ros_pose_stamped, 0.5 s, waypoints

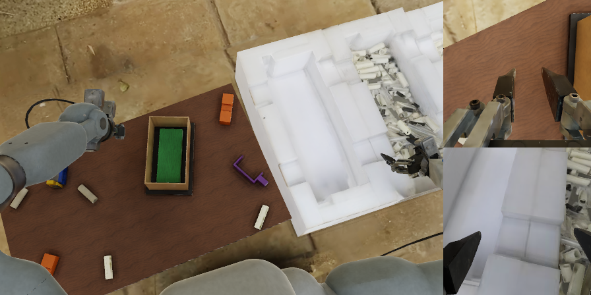R 308 -583 292, 69 16 -71, 23 -97 0, 90. L 578 165 285, 25 -8 -97, -31 -95 0, 27. Camera 98 -5 1447, 29 -9 -95, -29 -96 0
right_pose: {position: {x: 0.3079, y: -0.5829, z: 0.2925}, orientation: {x: -0.918, y: -0.106, z: -0.380, w: 0.044}}
right_gripper: {position: 0.0904}
left_pose: {position: {x: 0.5775, y: 0.1649, z: 0.2852}, orientation: {x: 0.979, y: -0.154, z: 0.130, w: 0.020}}
left_gripper: {position: 0.0266}

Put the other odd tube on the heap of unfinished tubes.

right_pose: {position: {x: 0.2614, y: -0.3844, z: 0.2928}, orientation: {x: -0.889, y: -0.258, z: -0.364, w: 0.105}}
right_gripper: {position: 0.0907}
left_pose: {position: {x: 0.5776, y: 0.1648, z: 0.2850}, orientation: {x: 0.979, y: -0.154, z: 0.130, w: 0.020}}
left_gripper: {position: 0.0265}
